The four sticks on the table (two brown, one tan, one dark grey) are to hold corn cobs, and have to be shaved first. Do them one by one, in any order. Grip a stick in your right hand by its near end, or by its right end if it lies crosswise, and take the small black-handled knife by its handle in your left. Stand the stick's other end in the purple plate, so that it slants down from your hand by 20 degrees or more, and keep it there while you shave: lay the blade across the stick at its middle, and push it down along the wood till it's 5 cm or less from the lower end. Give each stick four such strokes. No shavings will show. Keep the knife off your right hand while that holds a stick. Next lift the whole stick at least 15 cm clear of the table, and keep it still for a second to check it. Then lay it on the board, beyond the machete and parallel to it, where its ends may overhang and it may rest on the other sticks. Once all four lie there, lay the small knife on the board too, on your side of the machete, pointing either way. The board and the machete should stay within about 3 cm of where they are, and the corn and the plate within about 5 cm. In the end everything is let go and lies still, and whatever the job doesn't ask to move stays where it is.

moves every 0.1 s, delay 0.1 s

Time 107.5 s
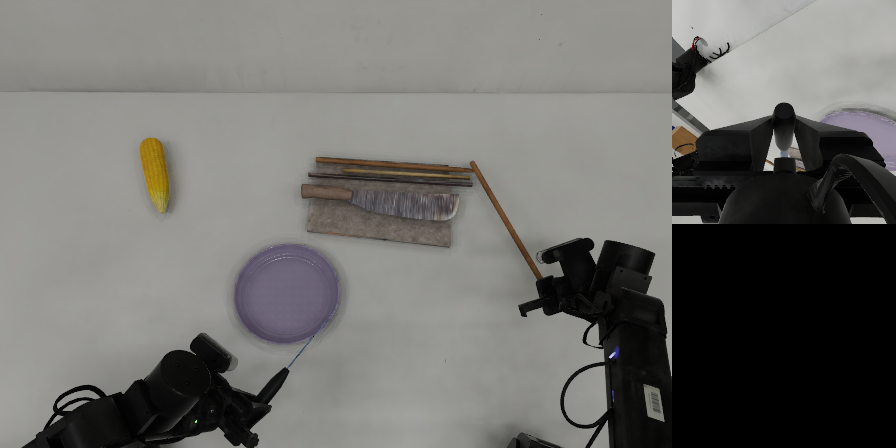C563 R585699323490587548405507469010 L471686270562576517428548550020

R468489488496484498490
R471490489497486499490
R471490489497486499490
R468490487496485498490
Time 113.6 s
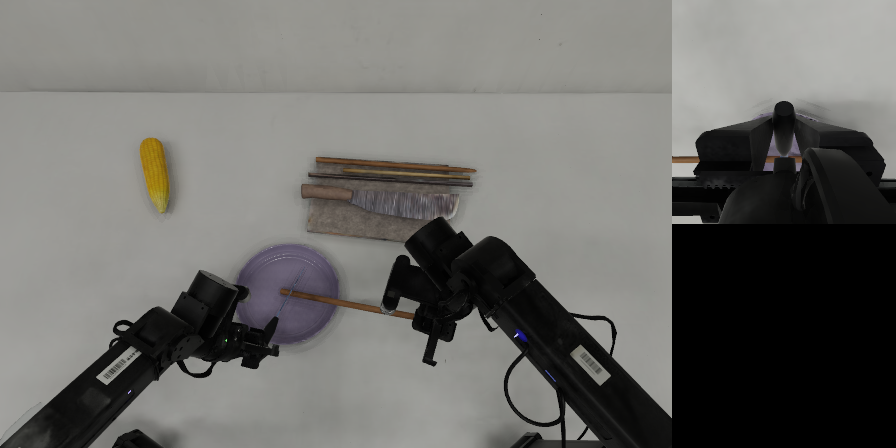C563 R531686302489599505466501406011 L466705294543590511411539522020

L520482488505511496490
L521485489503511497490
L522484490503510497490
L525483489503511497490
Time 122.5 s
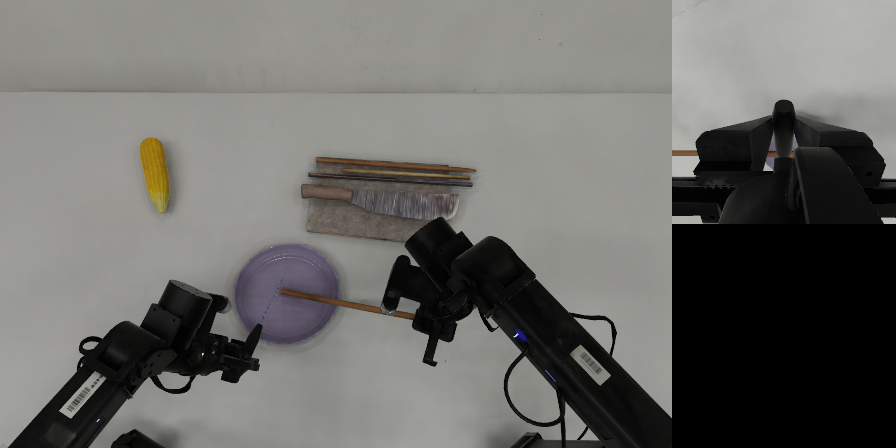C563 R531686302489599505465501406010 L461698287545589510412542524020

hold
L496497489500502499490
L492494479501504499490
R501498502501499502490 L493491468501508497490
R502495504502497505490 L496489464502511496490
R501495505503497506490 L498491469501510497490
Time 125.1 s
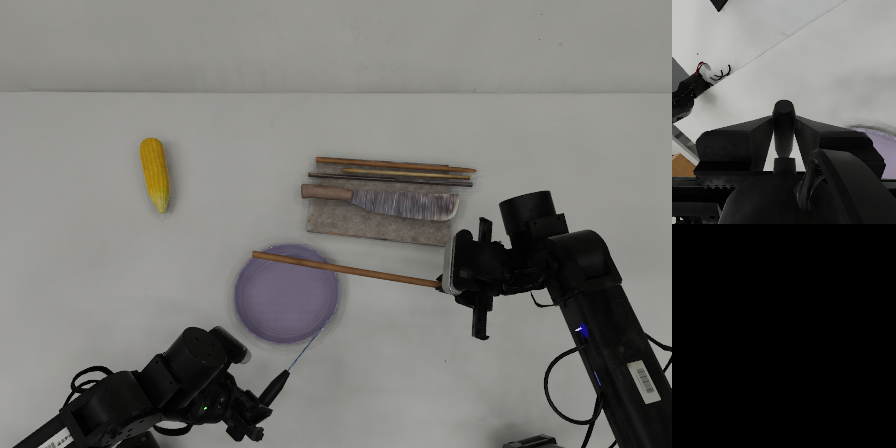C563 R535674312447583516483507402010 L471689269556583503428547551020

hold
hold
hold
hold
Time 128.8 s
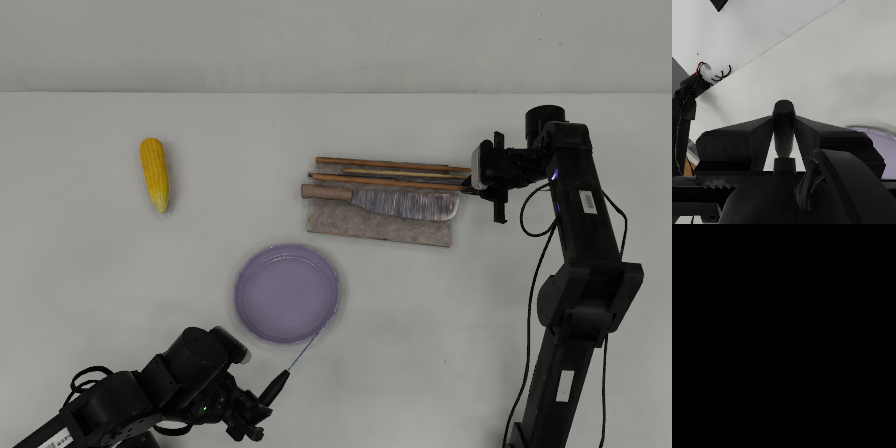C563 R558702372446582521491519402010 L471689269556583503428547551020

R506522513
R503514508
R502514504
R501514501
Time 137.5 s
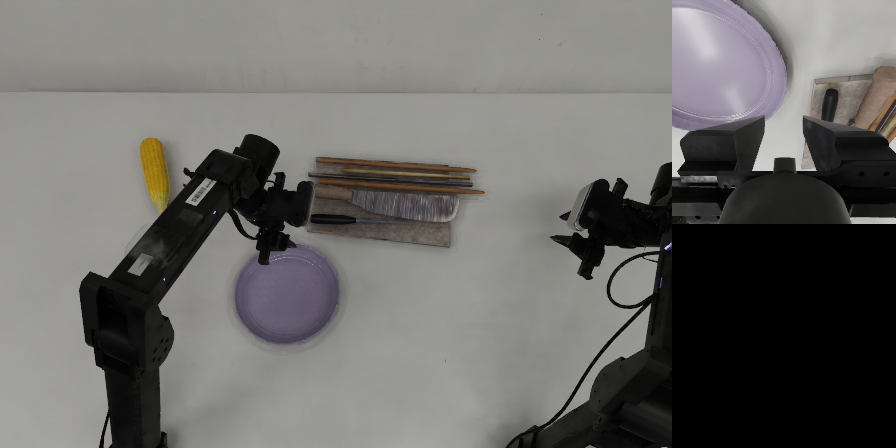C563 R590684342459582540452517414037 L475702346541591503511492599037

L483482478
L484485480
L485486482
L488488485
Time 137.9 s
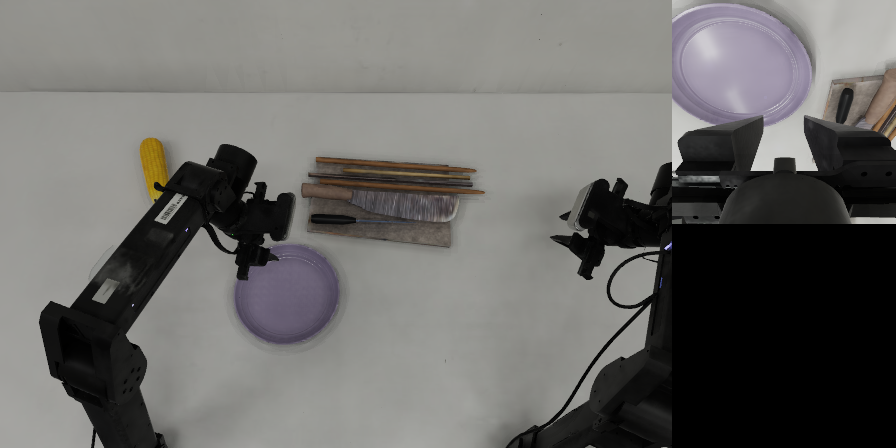C563 R590684342459582540452517414037 L469697338541591504511490599039

L492490489
L494492491500500499506
L494492492500500499506
L494493492
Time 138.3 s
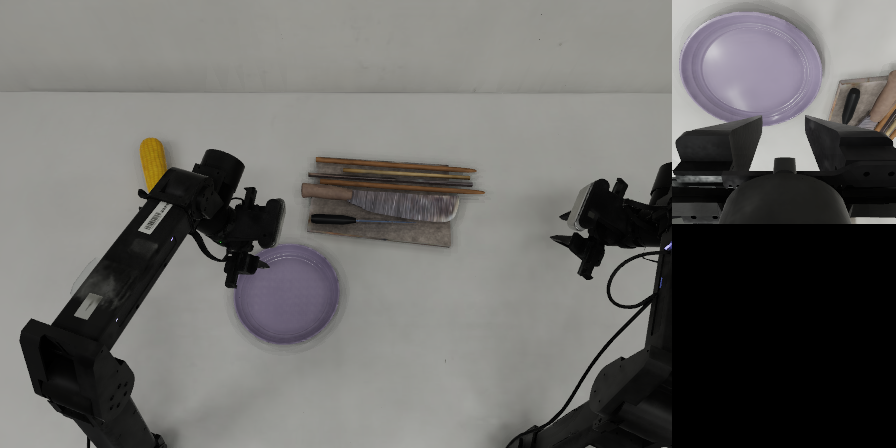C563 R590684342459582540452517414037 L466694334541591504511491599043

L495493493
L496493493
L496493494
L496494494
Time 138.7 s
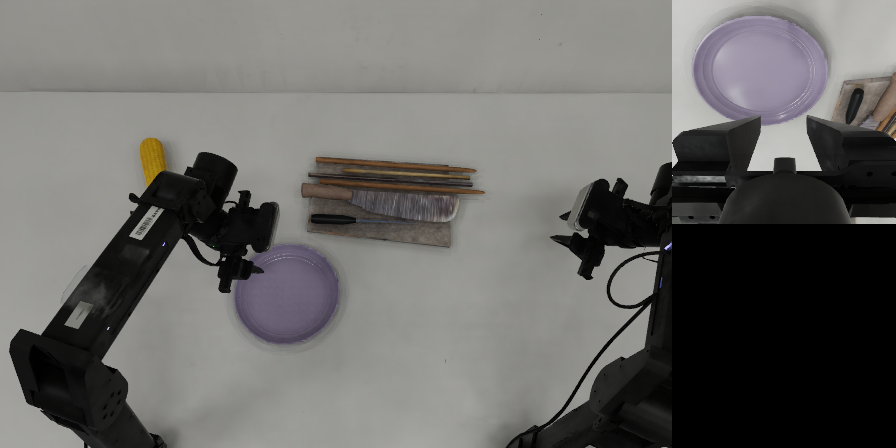C563 R590684342459582540452517414037 L464693332541591504511491599044

L497495496
L499496498
L500496499
L500496499
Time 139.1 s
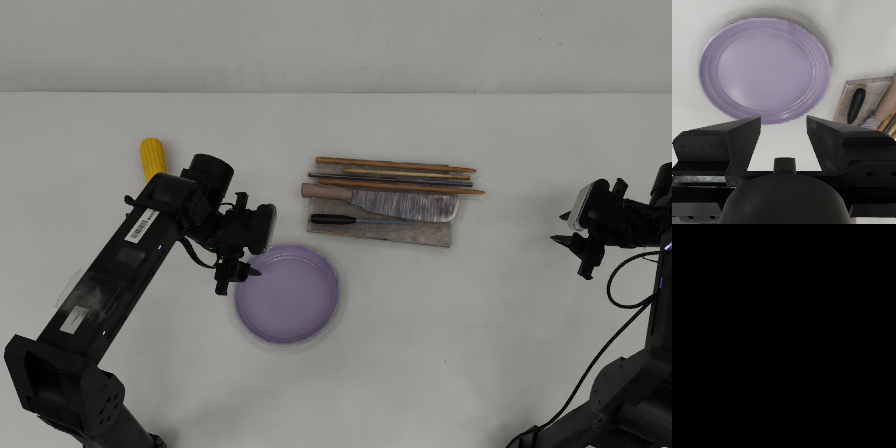C563 R590684342459582540452517414037 L463692330541591504511491599044

L500496499
L500497499
L500498500
hold
hold
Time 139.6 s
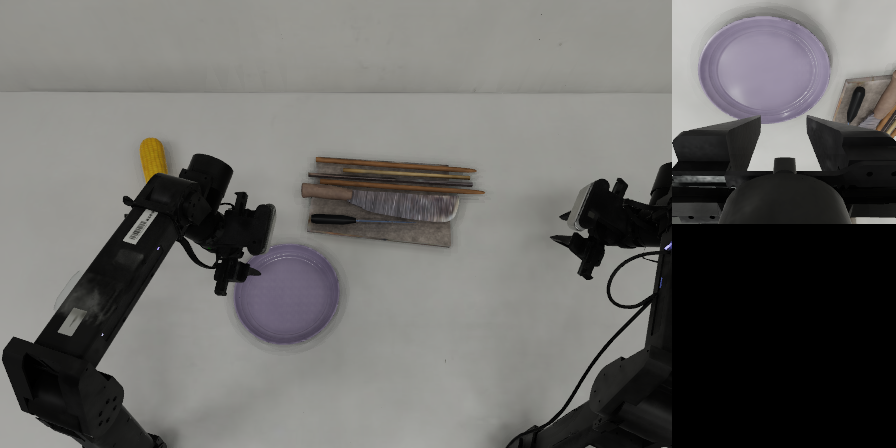C563 R590684342459582540452517414037 L463691330542591504511490599044

hold
hold
hold
hold
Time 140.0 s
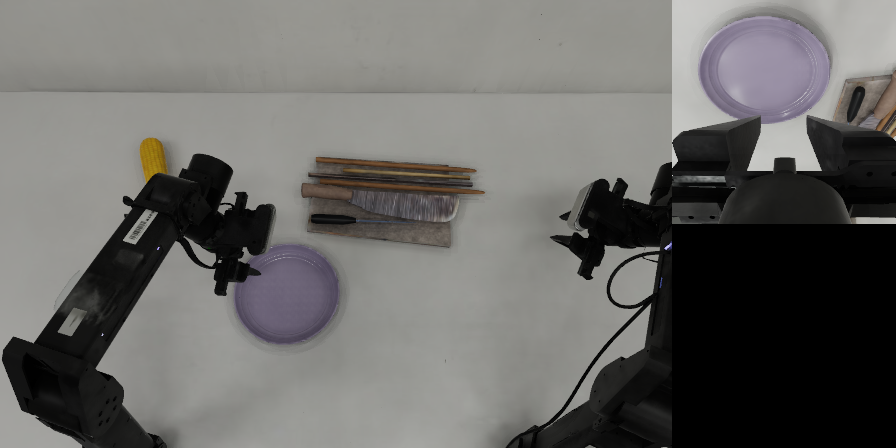C563 R590684342459582540452517414037 L463691330542591504511490599044

hold
hold
hold
hold
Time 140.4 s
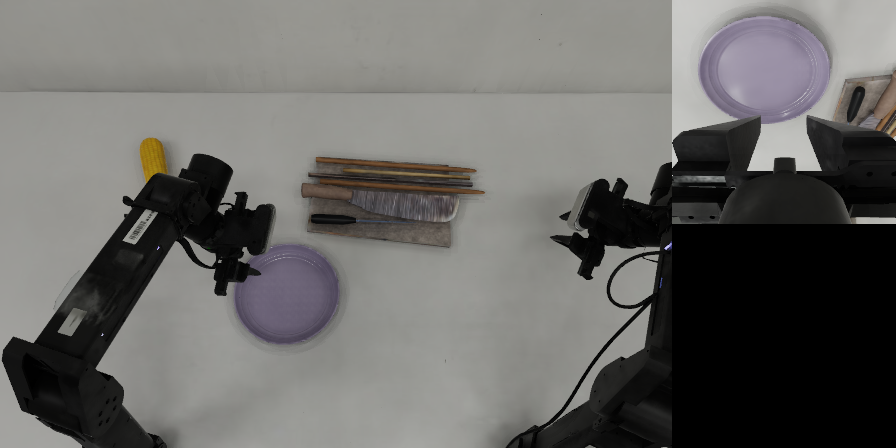C563 R590684342459582540452517414037 L463691330542591504511490599044

hold
hold
hold
hold
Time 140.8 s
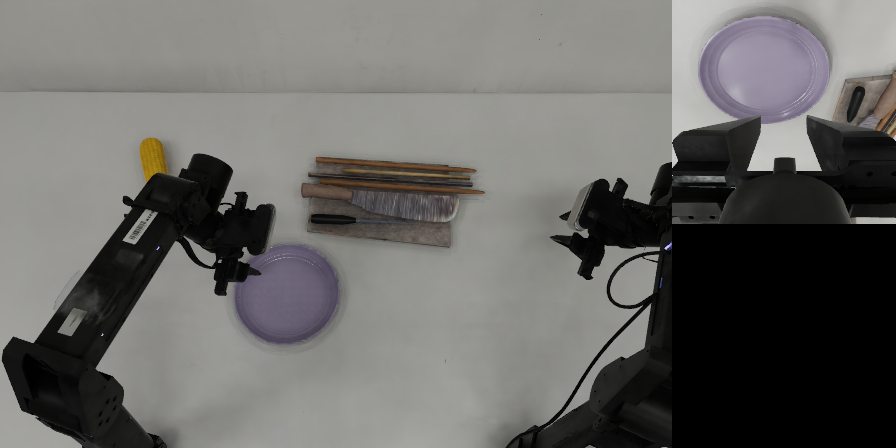C563 R590684342459582540452517414037 L463691330542591504511490599044

done
